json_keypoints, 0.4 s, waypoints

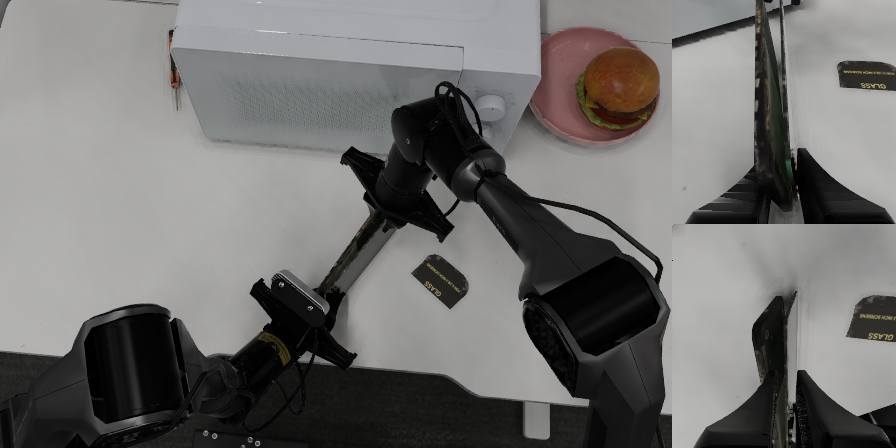R 324 -57 98, -12 14 -98, -57 -82 -5, 13. L 228 6 28, 70 -45 -55, -55 -83 -1, 16. Camera 6 -22 942, 34 3 -94, 9 -100 0
{"right": {"points": [337.7, -73.2, 215.8, 333.0, -43.5, 98.5, 314.4, -70.2, 97.0]}, "left": {"points": [144.2, 61.0, 93.6, 218.5, -8.6, 27.6, 238.4, 21.5, 28.0]}}

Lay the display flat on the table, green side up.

{"right": {"points": [333.1, -83.0, 183.1, 328.6, -53.4, 65.7, 310.1, -80.1, 64.2]}, "left": {"points": [144.2, 61.0, 93.6, 218.6, -8.5, 27.6, 238.4, 21.5, 28.0]}}
